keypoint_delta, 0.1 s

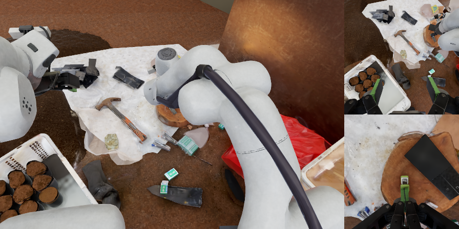R -20 1039 775, -1 99 14, 85 -7 52, 0. L -298 556 450, 1 87 49, 100 -5 7, 88. Camera 1144, 0 83 55, 100 0 0

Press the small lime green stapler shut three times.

R500510503502500498502500498
